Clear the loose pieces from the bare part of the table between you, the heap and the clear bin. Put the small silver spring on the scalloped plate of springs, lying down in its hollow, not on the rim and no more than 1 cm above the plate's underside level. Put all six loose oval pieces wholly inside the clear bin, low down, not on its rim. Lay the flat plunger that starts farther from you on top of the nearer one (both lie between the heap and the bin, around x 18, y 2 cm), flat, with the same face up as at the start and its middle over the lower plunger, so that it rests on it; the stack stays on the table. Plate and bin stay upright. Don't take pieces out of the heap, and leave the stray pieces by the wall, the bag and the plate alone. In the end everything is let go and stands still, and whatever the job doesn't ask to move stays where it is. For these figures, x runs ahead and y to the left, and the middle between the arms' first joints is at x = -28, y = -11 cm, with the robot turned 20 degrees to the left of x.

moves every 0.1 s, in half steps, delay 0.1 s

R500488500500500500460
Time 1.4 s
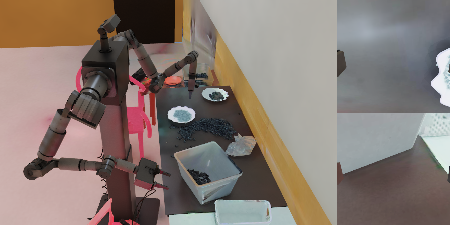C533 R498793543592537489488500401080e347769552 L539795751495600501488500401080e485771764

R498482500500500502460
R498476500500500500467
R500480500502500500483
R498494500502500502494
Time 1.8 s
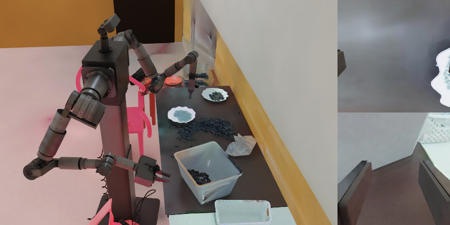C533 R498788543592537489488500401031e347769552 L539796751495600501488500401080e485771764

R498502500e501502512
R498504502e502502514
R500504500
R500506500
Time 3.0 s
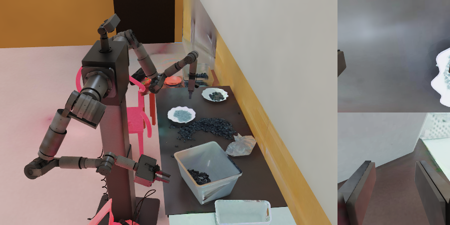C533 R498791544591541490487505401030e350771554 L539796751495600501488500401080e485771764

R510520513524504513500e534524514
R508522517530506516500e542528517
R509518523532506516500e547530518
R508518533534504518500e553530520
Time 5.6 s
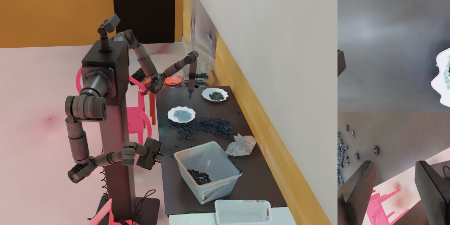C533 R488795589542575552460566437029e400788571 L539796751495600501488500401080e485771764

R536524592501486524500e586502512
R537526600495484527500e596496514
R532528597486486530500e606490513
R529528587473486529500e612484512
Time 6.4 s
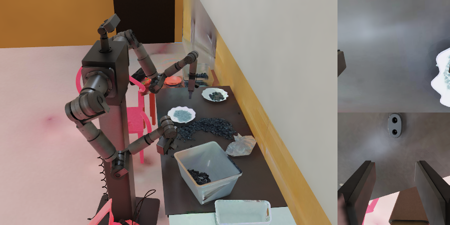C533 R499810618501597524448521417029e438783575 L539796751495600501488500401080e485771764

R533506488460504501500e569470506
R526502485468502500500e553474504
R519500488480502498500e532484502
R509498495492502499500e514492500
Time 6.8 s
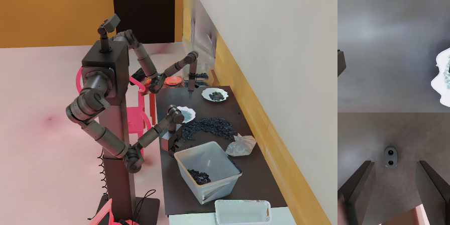C533 R504811615501600501446501416029e449778576 L539796751495600501488500401080e485771764

hold
hold
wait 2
R500506502
R500510502
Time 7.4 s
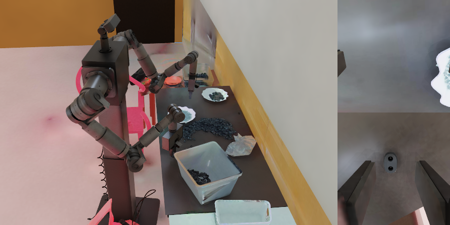C533 R504811615501600500445500416029e450777576 L539796751495600501488500401080e485771764

R498510502
R500510502
R500510500
R498508500
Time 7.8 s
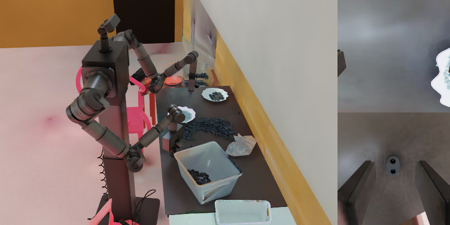C533 R505813616501600500445501416029e450778575 L539796751495600501488500401080e485771764

R498508500e504500487
R500508500e504500487
R502508498
R500506500
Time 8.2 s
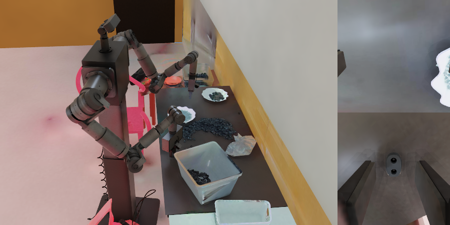C533 R504815616501600500445501416029e450778574 L539796751495600501488500401080e485771764

R498506500
R500506502
R500506502
R500508500
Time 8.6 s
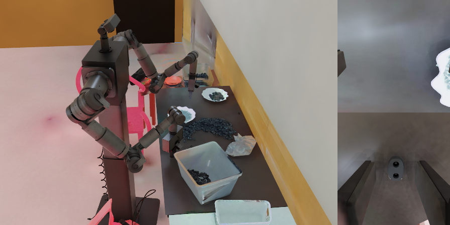C533 R505816616501600500445501416029e449778574 L539796751495600501488500401080e485771764

R498508500
R498506500e505500489
R500504500e507498489
hold
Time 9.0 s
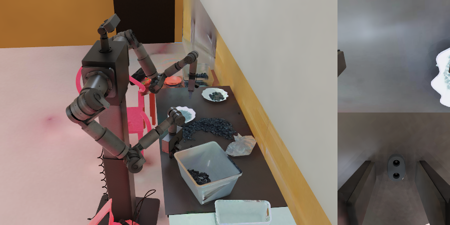C533 R504817617501600500446500416029e449778573 L539796751495600501488500401080e485771764

hold
hold
hold
R500500500500498500478
R500500500500498500478
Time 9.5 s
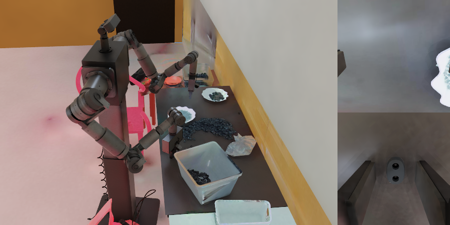C533 R504817617501600500446500416013e449778573 L539796751495600501488500401080e485771764

R500500500500500500494
R500500500500500500495
R500500500500500500495
hold
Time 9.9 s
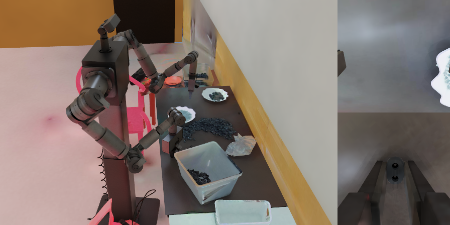C533 R504817616501600500446500416013e450778573 L539796751495600501488500401080e485771764

R500488500
R500476500
R500484502
R502496502
hold
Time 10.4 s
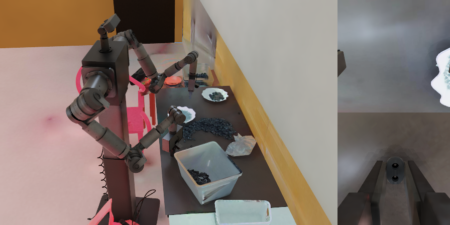C533 R504815616501600500446500416013e451777573 L539796751495600501488500401080e485771764

hold
R521468489499506494490e514490502
R566386466500522480490e552466510
R600302443504540467490e587436517
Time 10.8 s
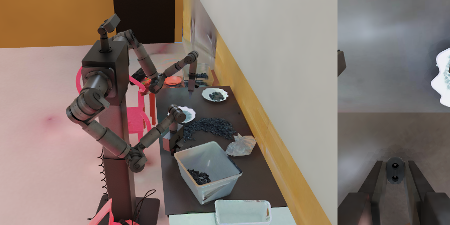C533 R510805612506600499440503420013e456773574 L539796751495600501488500401080e485771764

R595264434509550463490e599416522
R565286440514548466490e589416521
R532358464511532476490e558440513
R512438486505512489490e525472507
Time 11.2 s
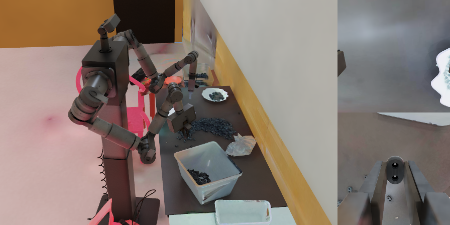C533 R524763600528596500420524445013e471761577 L539796751495600501488500401080e485771764

R504486498
hold
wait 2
R511502495502502500490e500500502
R539506473504508501490e502496502
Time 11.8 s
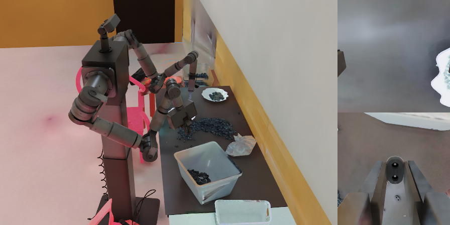C533 R525762599530596500420525446013e473758578 L539796751495600501488500401080e485771764

R570520445507514505490e504492501
R590540414507518509490e506490503
R591566390506520513490e508488501
R577594376504516518490e508486501
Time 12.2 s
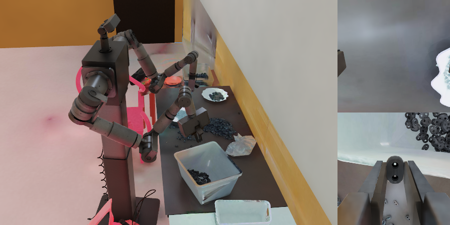C533 R543770582525597500413522457013e474756578 L539796751495600501488500401080e485771764

R553618377501510522490e508486499
R529636390501504524490e508488497
R505636413501494524490e507488495
R490624439501490522490e505490495
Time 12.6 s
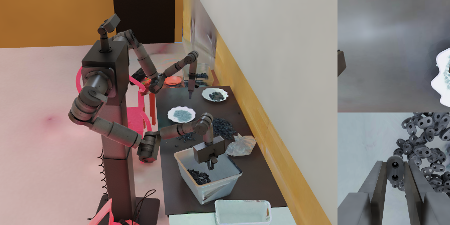C533 R551796556509600498409508458013e476754578 L539796751495600501488500401080e485771764

R486596466502490518490e505492495
R488560485503492512490e504496498
R496522497e500498500
R498504498
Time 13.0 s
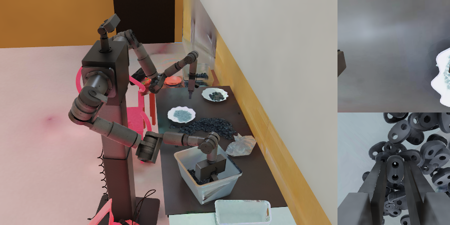C533 R549810551500600500411500454013e476753577 L539796751495600501488500401080e485771764

hold
hold
hold
R500500500500500500517
R500500500500500500517
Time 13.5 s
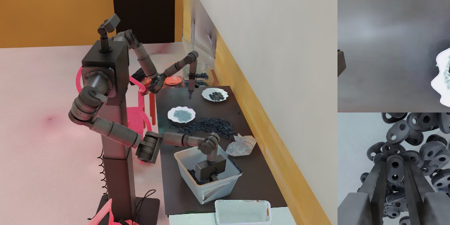C533 R549810551500600500411500454021e476753577 L539796751495600501488500401080e485771764

R500500500500500500507
hold
hold
hold
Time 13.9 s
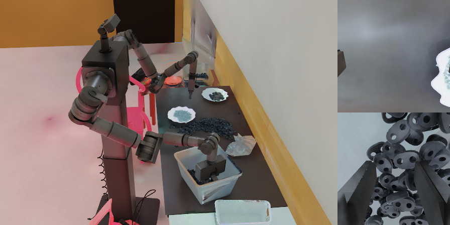C533 R549810551500600500411500454029e476753577 L539796751495600501488500401080e485771764

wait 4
R501486508498502498500e499500504
R503450526498504496500e499500510
R500406552499504492500e502498514
R493374577497502488500e502496518
R478360599495498489500e502496520
